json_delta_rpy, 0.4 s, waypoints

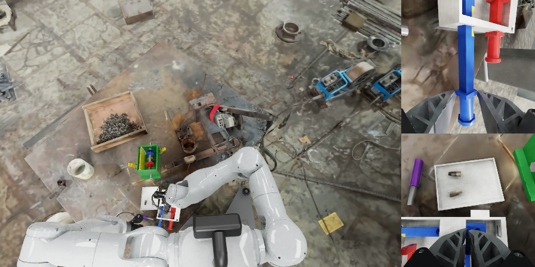R 207 219 71, 8 41 -91, 98 -20 0, 5. L 41 261 50, -15 -70 -70, -12 -69 71, 25. Camera 51 39 1213, 41 -2 -91, -5 -100 -1

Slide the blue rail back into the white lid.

{"right": {"position": {"x": -1.7, "y": 1.6, "z": 0.6}, "rotation": {"roll": 0.2, "pitch": 0.2, "yaw": -0.3}, "grip": 0.00}, "left": {"position": {"x": 10.8, "y": -2.2, "z": -1.7}, "rotation": {"roll": 0.3, "pitch": -0.4, "yaw": -0.1}, "grip": 0.23}}
